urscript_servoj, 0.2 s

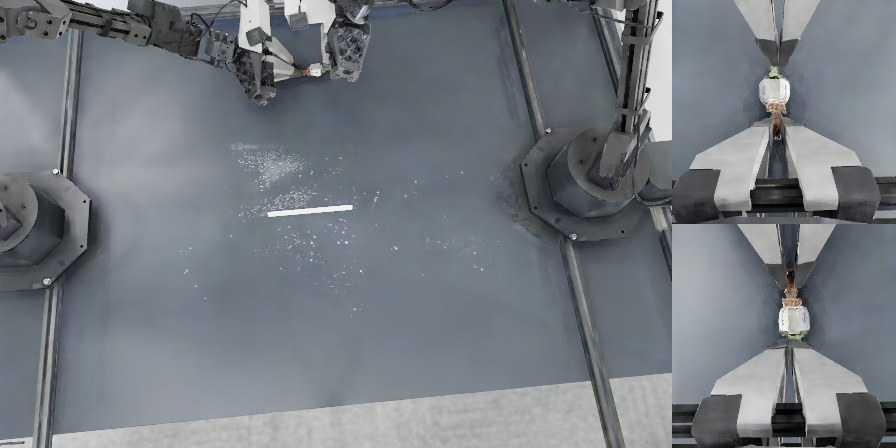R joints -41 27 8 21 38 -53, 271 -56 42, 0 39 -92, 100 0 0, 0. L joints 43 34 19 75 -34 -42, 273 8 20, 2 -83 -56, -100 -1 -1, 5. Camera -277 -25 828, 29 -2 -96, -9 -100 -1
servoj([-0.7073, 0.4680, 0.1440, 0.3752, 0.6545, -0.9280]) # right
rq_move(255) # right
servoj([0.7550, 0.5924, 0.3234, 1.3092, -0.5851, -0.7340]) # left
rq_move(233) # left

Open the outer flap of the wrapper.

servoj([-0.7125, 0.4804, 0.1299, 0.3793, 0.6621, -0.9306]) # right
servoj([0.7573, 0.6024, 0.3169, 1.3135, -0.5878, -0.7349]) # left
rq_move(255) # left
